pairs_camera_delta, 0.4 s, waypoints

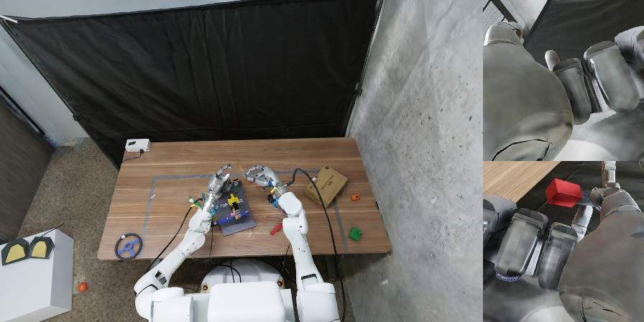R 23 62 1238, -92 6 38, -28 57 -77, 6, tips -36 -156 227, -36 -169 228, -13 -144 130, 6 -146 130, 25 -150 123. L -52 47 1241, 73 -48 -49, 11 -62 77, 35, tips -37 141 236, -38 184 236, -12 143 138, 9 144 134, 28 149 125. Camera 1391, -2 -56 -83

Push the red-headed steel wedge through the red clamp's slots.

R: position x=-33 y=-33 z=-21 rotation rx=+1.1 ry=-5.3 rz=-1.7 grip=-6 thumb thumb_x=+0 thumb_y=+0 thumb_z=+0 index index_x=+0 index_y=+0 index_z=+0 | L: position x=+0 y=+0 z=+0 rotation rx=+0.0 ry=+0.0 rz=-0.1 grip=-2 thumb thumb_x=+0 thumb_y=+0 thumb_z=+0 index index_x=+0 index_y=+1 index_z=+0 ring ring_x=+0 ring_y=+0 ring_z=+0 little little_x=+0 little_y=+0 little_z=+0
